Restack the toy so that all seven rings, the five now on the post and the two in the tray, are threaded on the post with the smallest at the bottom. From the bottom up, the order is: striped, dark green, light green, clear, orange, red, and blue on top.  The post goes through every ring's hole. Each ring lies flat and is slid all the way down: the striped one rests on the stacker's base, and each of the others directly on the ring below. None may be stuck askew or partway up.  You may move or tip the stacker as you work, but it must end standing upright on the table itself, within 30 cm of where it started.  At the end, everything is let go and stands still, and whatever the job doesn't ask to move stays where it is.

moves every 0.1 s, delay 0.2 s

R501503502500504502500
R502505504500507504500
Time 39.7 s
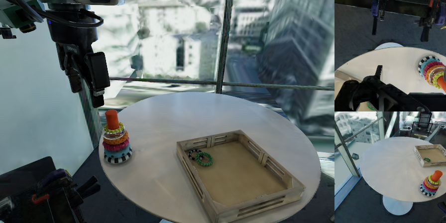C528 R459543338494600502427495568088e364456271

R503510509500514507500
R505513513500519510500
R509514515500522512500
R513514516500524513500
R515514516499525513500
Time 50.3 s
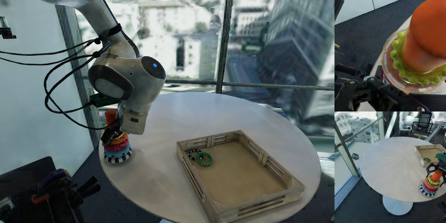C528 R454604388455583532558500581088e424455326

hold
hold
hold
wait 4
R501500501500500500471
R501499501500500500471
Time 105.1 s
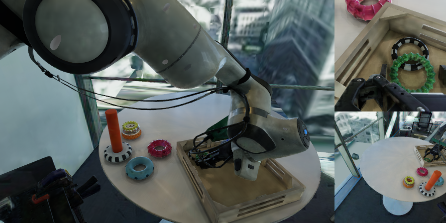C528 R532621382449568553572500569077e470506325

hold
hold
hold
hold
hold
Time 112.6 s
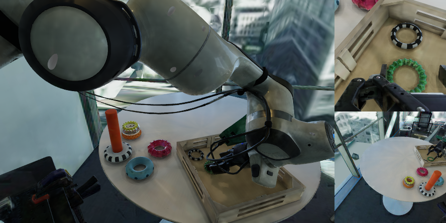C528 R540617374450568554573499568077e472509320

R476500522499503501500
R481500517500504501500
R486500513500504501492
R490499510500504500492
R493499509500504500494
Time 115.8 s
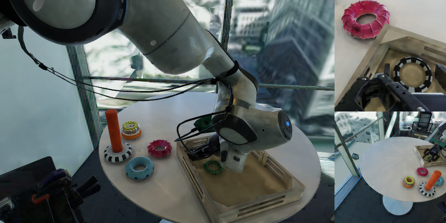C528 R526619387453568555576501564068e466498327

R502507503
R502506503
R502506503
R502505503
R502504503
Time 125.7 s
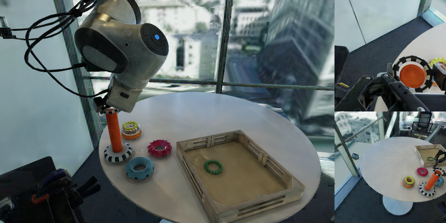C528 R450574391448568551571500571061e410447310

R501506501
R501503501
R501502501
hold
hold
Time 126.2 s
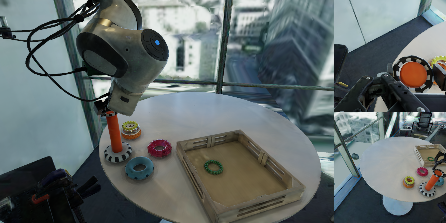C528 R450576391448568551571500571061e411447311

hold
hold
hold
hold
hold
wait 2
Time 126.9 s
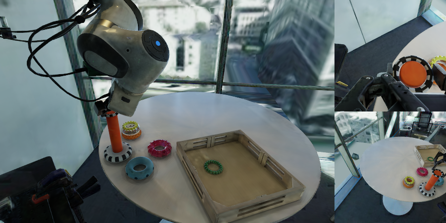C528 R451576391448568551570500571061e412447312

hold
R500510500
R500521501
R500535501
R500545501
R500550501
R501552501
R502552501
R503550502
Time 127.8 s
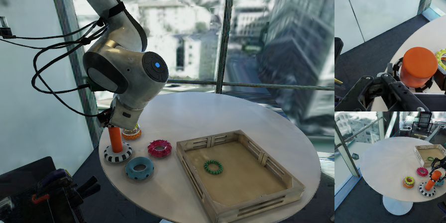C528 R450589391448568552571500571061e419451318

R503537502
R503532502
R502527502
R502525501
R502521500
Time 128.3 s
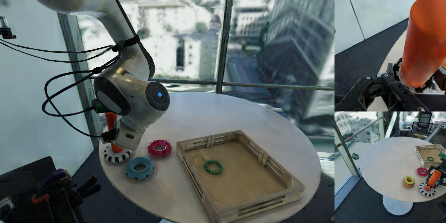C528 R450604391448568551570501571061e430458326

R502518500
R502515500
R502513500
R502511500
R502510500
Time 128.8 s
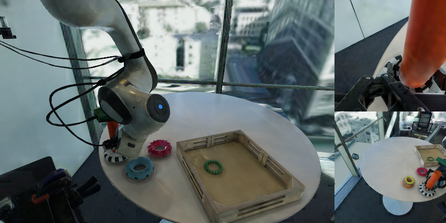C528 R450612392448568551570501571061e435462330

R502510499
R502510499
R502507499
R502504499
R502501499
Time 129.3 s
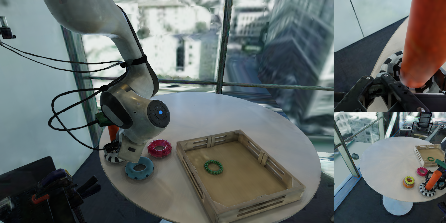C528 R450615392448568551570501571061e437464332

hold
hold
hold
R500499499501500500514
R500499499501500500511
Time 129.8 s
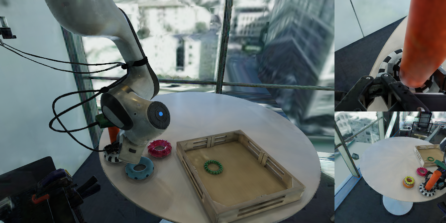C528 R450616392448568551570501571061e437465332

R500499499500500500511
hold
hold
hold
hold
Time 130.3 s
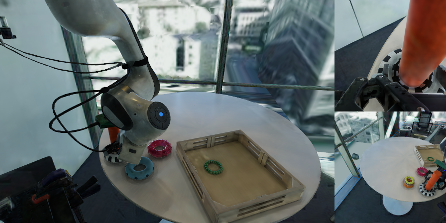C528 R451616392448568551570500571071e438465332

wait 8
R506491493
R512483486
R520473479
R526465474
R532468476
R537474480
R536483486
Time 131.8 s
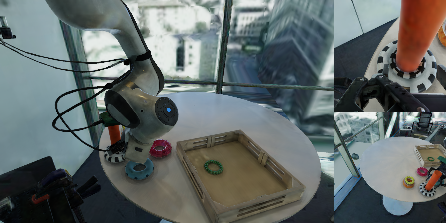C528 R457612386449570550570499572071e437463328

R540490491
R543495494501500503500
R547500495500500503500
R537503496500500504500
R538506496500500504500
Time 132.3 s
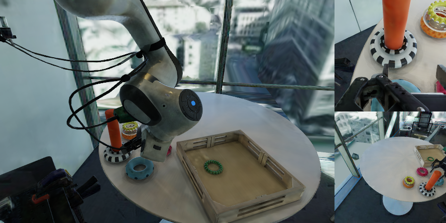C528 R472605381451570552571498571071e438461323

R540506495500499504500
R546505494500499504500
R538505495500499504500
R540505495500499503505
R541506494499499503505
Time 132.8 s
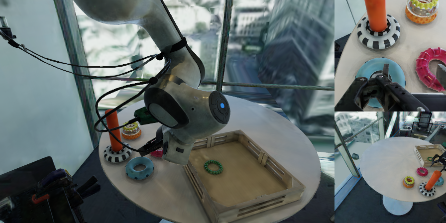C528 R486605378451569553572498570071e444466323

R546505494499499503500
R537505496499498504500
R539505495500498504500
R541506494499498504500
R547506493499499504500
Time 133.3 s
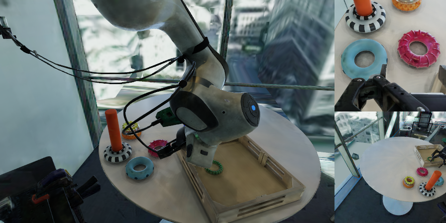C528 R501605376452569553572497569076e451472323

R537506494499499503500
R539507494499498503500
R540507494499498503500
R546506493499498504500
R537506495499498504500
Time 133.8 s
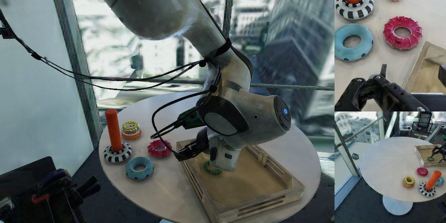C528 R515605374452569554573497569076e458479322

R539507494499498504500
R541508494499497503500
R544508493498497503500
R536508495498497503500
R531516497498497503500
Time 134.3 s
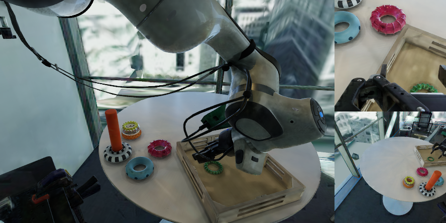C528 R529604371452569555573497568076e464489320

R525521500498497503500
R521524501498497503500
R517524502498497503500
R511518502499497503500
R505516503499497503500
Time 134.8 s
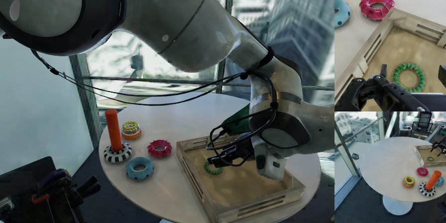C528 R540608369452569554573497568076e470500318

R501515504499497503500
R498514505499497503500
R497514506499497503500
R496514506499498503500
R496514506499498502500
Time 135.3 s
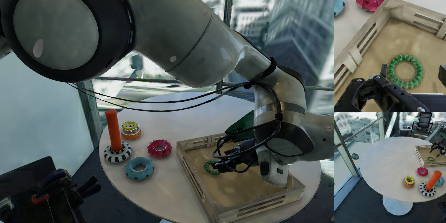C528 R543612369451569554573498568076e472507318

R496512505499498502500
R498510505499498502500
R499508505
R499507505
R498506505
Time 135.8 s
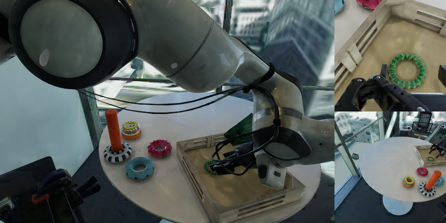C528 R542615370451568554573499568076e472509318

R498506504
R498505504
R498504502
R498502501
hold
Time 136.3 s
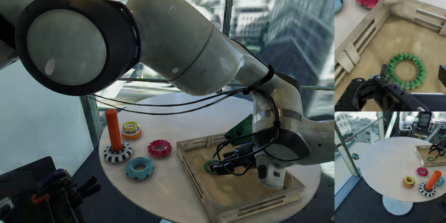C528 R542616371450568553572499569076e473511318

hold
hold
hold
hold
hold
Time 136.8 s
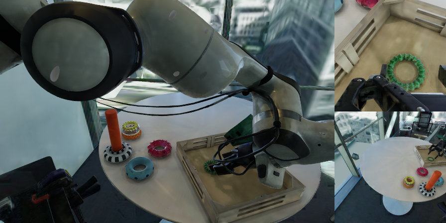C528 R542617371449568553572500570076e473512319

R496503499
R494505499
R492508500
R491510501
R492511501
R493511502
R495512502
R496512503
R497510502
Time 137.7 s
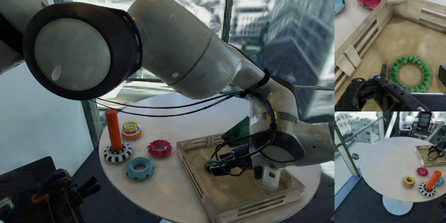C528 R539619372447567552571502570076e473513319

R498508502
R499506501
R500505501
R500505501501500497500
R499503501
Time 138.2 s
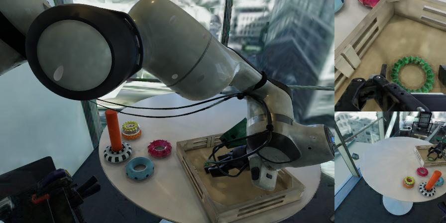C528 R539620372447568551571503570076e473513320

R499501501
R499498501
R499498501
R499498501
R499498501
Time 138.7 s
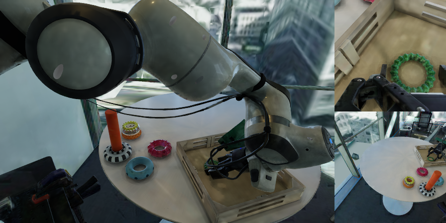C528 R539622372449569552571500570076e472513320

R499498501
R500498501
R500498500
R501498500
hold
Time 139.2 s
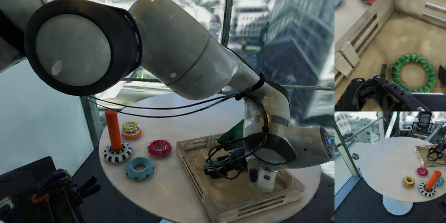C528 R538622372449568552571500570076e472512320

hold
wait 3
R500500500500500501472
R500500500500500501472
R500500500500500501476
R500500499500500501485
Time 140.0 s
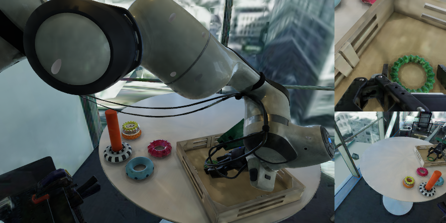C528 R539621373449569552571500570068e472511320

R500500499500500501486
R500500499500500501486
hold
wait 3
R504491497
R507482495
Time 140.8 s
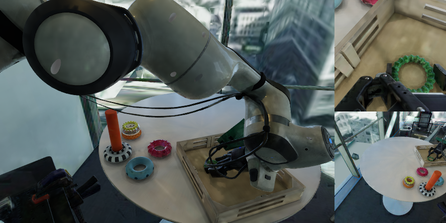C528 R538621372449568552571500570063e472511320

R508467494
R508456493
R495442496
R482434499
R458438505
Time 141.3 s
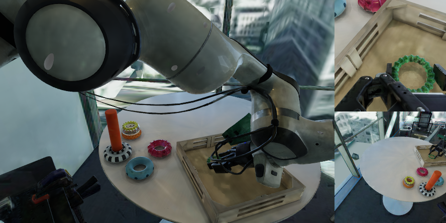C528 R541613371448567554572499570063e472508319

R438445509
R431458510497500500490
R432468508496500499490
R437474505497501498490
R451483500497501497490
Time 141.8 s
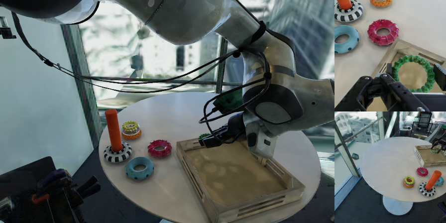C528 R530593376447566554571500570063e464488320

R454483500498501497490
R455482501498501497490
R452479504499501496490
R461483504499501496490
R459481505499501496490
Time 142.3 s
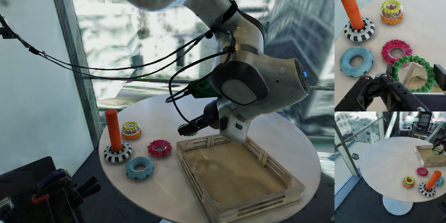C528 R514585378446566553571502570063e453473320

R457479506499501496490
R454477508500501497490
R461481507500502497490
R460481507499502497490
R458480507499503497490
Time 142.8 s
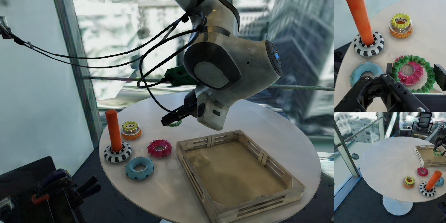C528 R501578381446566552570501571063e443463319

R454478509499503497490
R462482507499503497490
R459484508499503497490
R456487508499503497490
R451488509499502497490
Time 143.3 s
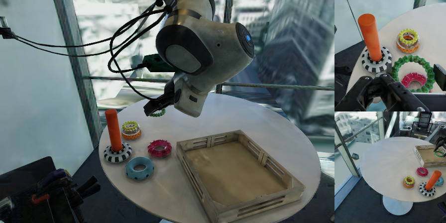C528 R488571384446566552570501571063e432456317

R459491506499502497490
R458495506499502497490
R456499506499503497490
R451502507499503497490
R459503506498503497490
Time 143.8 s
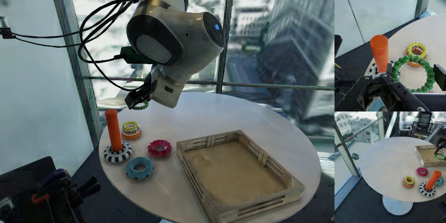C528 R474567387446566552570501572063e422450313

R461504505498503497490
R466504503499503497490
R469504502499503497490
R473505501499502497490
R477504501499502497490
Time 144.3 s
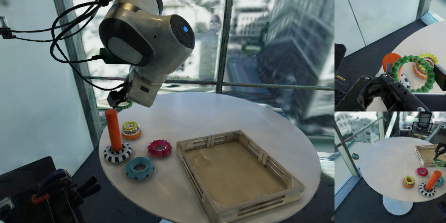C528 R461568391446566552570502571063e415448311

R484503500499502496490
R487504500499502496490
R488504500499502497490
R488505500499502497490
R487506500499502497490
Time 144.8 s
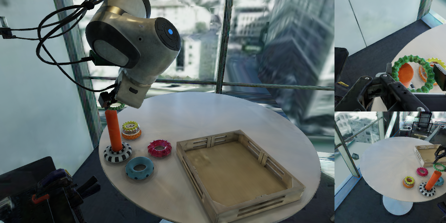C528 R455569391446567552571502571063e412447310

R487507500500502497490
R488506500500501496490
R491504499500501496490
R494503498500501496490
R495501498500501496490
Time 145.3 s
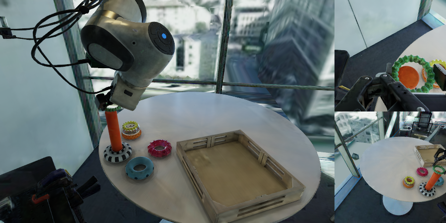C528 R452571392446566552571503570063e411447310

R496501498500501496490
R496501498500501496490
R496501498500500496490
R496500499
R498500499
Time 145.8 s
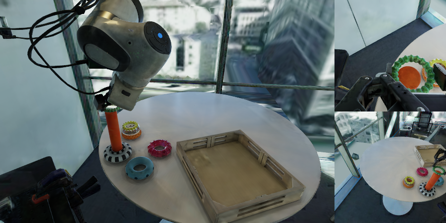C528 R451572392448568552572502570063e410446310

hold
hold
hold
R502501501
R502501501
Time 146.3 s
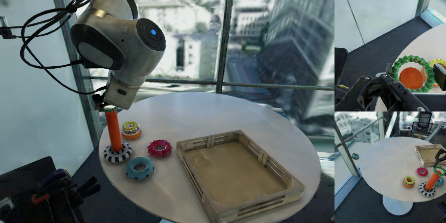C528 R450572391449569552572500570063e408446308

R502501501
R502501501
R502501501
R502501501
R502502501
R501502500
R501502500
R502502501
R502502501
R502502501
R502502501
R502502501
R502502501
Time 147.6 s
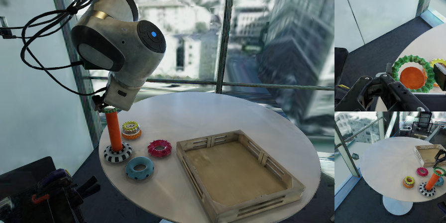C528 R450572391449569552572500570063e408446309

R501502500
R501503500
R501503500
R501505500
R501506500
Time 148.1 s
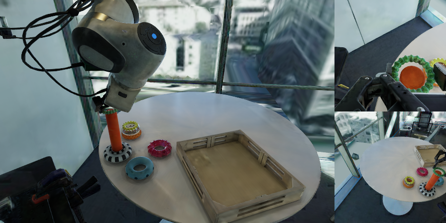C528 R450573391449569552572500570063e409446309

R501508500
R501508501
R501506501
R500504501
hold
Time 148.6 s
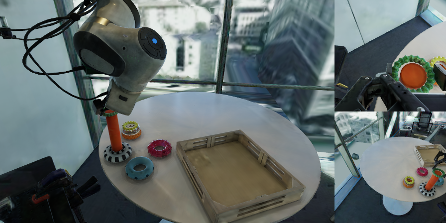C528 R450575391449568552572500570063e410447310

hold
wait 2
R501512502
R501524502
R500539502
R499548502
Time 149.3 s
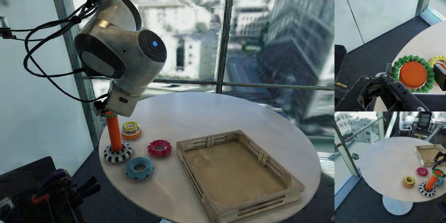C528 R450577391450568553572499570063e412447312

R499541502
R500542503
R501543503
R501534503
R500535503
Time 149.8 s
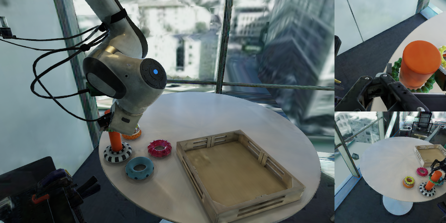C528 R450591391450568553572500569063e421451319

R500533503
R500532503
R500526502
R500522502
R501518502
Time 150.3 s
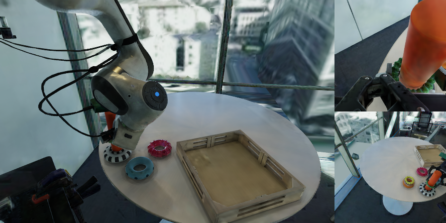C528 R450604391449568553572500570063e429457326

R501515502
R500513502
R500511501
R500510501
R500510501
